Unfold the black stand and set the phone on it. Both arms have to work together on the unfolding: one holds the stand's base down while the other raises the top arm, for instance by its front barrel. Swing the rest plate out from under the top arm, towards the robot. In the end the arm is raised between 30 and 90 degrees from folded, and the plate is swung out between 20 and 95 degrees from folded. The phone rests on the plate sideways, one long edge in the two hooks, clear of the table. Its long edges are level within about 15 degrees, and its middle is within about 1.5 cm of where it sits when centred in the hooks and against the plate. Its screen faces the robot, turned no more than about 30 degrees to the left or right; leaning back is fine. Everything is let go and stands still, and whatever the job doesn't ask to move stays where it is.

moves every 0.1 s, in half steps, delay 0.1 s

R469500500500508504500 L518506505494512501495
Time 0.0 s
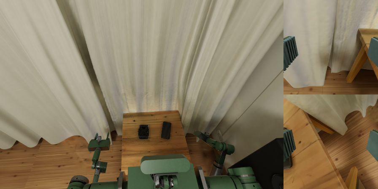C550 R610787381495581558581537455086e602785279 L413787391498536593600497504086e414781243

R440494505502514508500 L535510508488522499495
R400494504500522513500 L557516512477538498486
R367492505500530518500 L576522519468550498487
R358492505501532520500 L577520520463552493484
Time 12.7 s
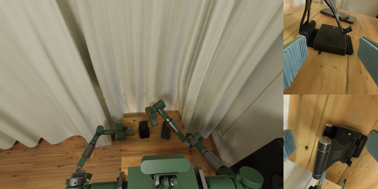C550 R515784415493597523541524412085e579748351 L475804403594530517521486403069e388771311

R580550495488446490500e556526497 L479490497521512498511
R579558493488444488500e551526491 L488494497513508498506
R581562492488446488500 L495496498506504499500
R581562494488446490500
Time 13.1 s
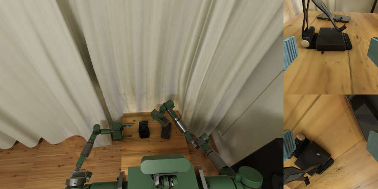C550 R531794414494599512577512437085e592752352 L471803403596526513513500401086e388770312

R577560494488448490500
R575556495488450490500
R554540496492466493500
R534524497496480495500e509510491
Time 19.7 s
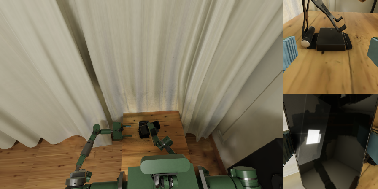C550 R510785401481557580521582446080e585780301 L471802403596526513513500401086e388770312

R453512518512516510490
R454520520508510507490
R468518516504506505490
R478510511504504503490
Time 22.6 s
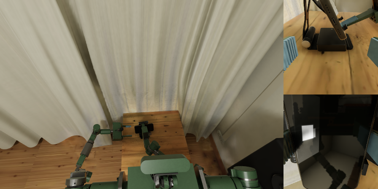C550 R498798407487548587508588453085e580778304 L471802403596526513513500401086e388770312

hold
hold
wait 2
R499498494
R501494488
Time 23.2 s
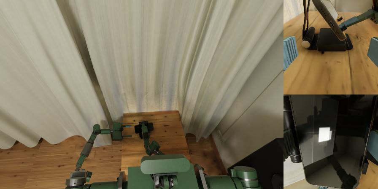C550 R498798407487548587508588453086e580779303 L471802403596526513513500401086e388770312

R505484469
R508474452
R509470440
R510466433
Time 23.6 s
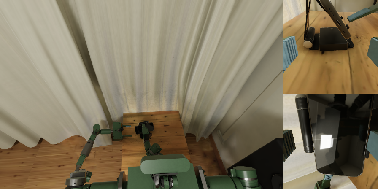C550 R499792400486547587507588454086e581780300 L471802403596526513513500401086e388770312

R509476449e512508479
R506486466e510504493
R502494486
hold
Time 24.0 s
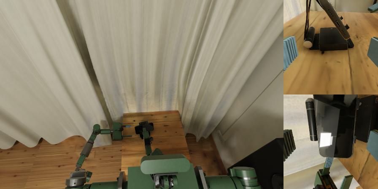C550 R500788390486547587507588454086e582781295 L471802403596526513513500401086e388770312

hold
hold
hold
hold
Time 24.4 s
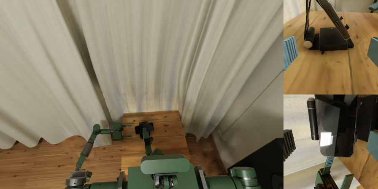C550 R500787390486547587507588454086e582781295 L471802403596526513513500401086e388770312

hold
hold
hold
hold
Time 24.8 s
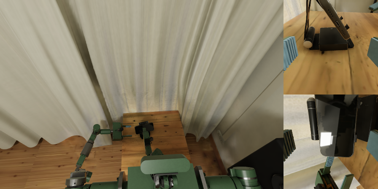C550 R500787390486547587507588454086e582781295 L471802403596526513513500401086e388770312

hold
hold
hold
hold
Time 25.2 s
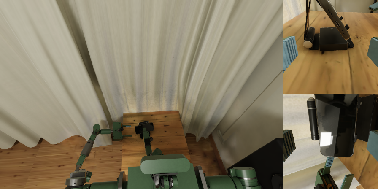C550 R500787390486547587507588454086e582781295 L471802403596526513513500401086e388770312

done
